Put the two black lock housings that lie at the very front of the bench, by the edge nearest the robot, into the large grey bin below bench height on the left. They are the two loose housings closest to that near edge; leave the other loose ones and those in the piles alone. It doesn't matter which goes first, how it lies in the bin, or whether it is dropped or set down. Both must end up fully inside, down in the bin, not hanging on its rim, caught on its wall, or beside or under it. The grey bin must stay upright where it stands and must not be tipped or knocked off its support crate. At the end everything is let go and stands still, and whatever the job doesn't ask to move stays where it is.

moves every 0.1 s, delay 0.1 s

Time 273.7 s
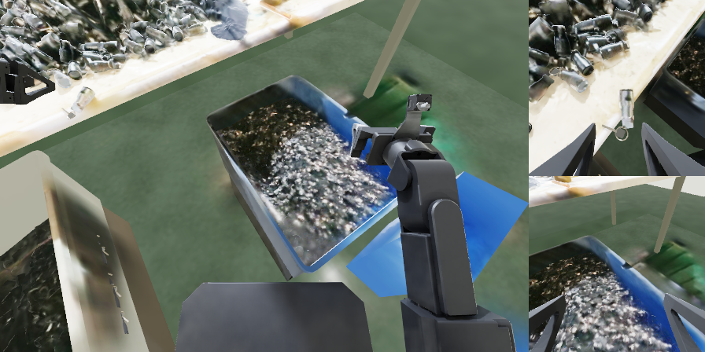C560 R561599337497538593600503502099e574609221 L394577345518570569597501474045e374557236

L506506500
L504503500
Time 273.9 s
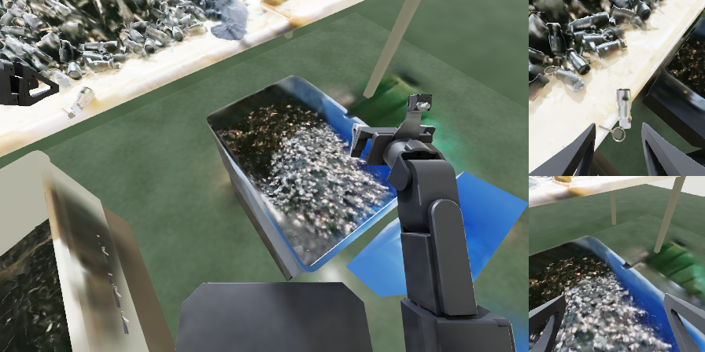C560 R561599337497538593600503502099e574609221 L395578345518571568596500474045e375558236

hold
hold
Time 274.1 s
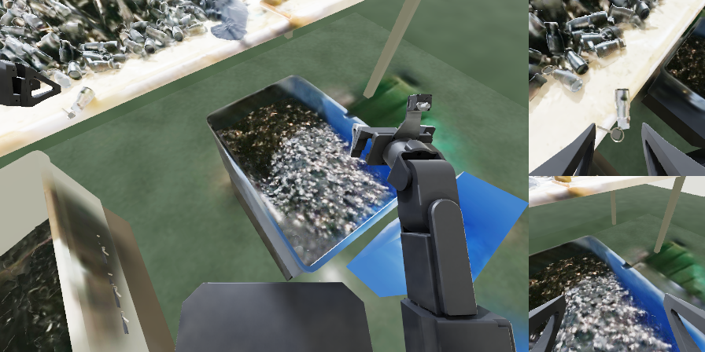C560 R561599337497538593600503502099e574609221 L395579345519571568596500473045e375558236

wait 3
L503504504497499500500
L506508509494499501500
L509514517492498502500
